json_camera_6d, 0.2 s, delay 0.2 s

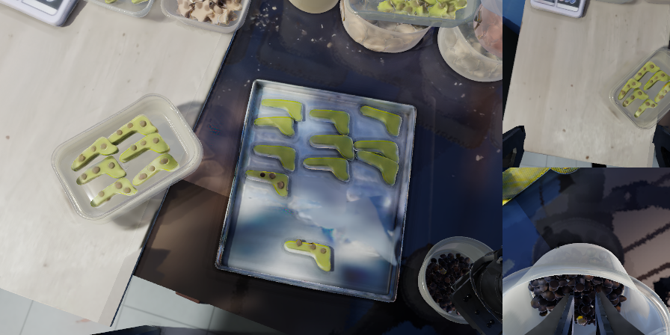R 297 171 690, -2 28 96, -77 61 -19, 14. L -339 -77 466, 8 -21 97, 98 19 -4, 90. Camera 756, 0 -27 -96
{"right": {"position": [0.297, 0.171, 0.690], "rotation": [0.638, 0.741, -0.208, -0.770, 0.608, -0.194], "gripper": 0.014}, "left": {"position": [-0.339, -0.077, 0.466], "rotation": [0.173, -0.959, -0.224, 0.982, 0.186, -0.041], "gripper": 0.090}}

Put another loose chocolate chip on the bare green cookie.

{"right": {"position": [0.298, 0.172, 0.704], "rotation": [0.643, 0.739, -0.204, -0.766, 0.615, -0.185], "gripper": 0.014}, "left": {"position": [-0.339, -0.077, 0.466], "rotation": [0.173, -0.959, -0.224, 0.982, 0.187, -0.041], "gripper": 0.090}}
